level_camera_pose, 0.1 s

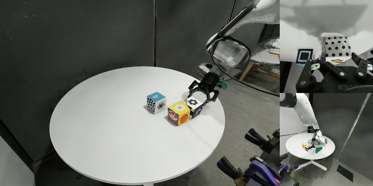R 269 488 612, -58 69 -42, 59 0 -81, 88. Camera 549, -3 56 83, 100 5 0
R567622403442569458559500419088

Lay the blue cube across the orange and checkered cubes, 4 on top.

R561613400446575461559499419088
